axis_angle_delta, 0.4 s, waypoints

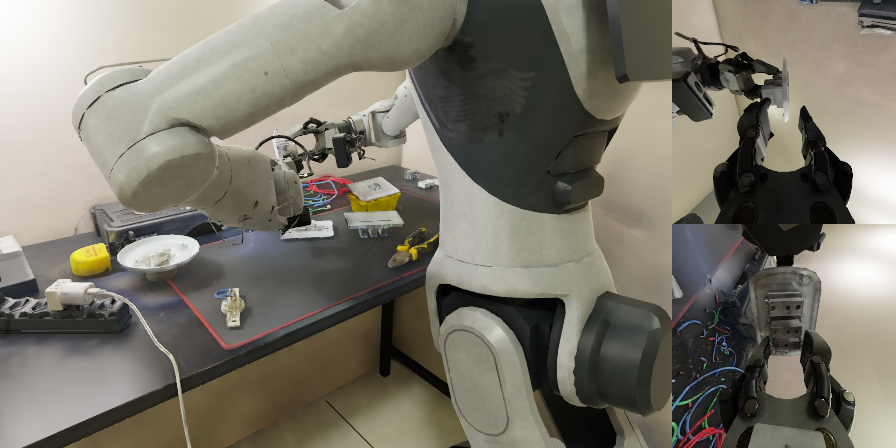R 497 62 172, 32 94 -16, 11 13 99, 43. L 425 135 168, 82 -57 -2, 56 81 -18, 35. Camera -419 628 420, 74 -56 -38, -61 -80 0

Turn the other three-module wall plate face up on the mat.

right position: 0.0 0.0 0.0; rotation: 0.75 0.38 0.54 0.1; gripper: 2.2
left position: 1.9 -1.3 0.0; rotation: -0.84 -0.23 -0.49 0.2; gripper: 3.5
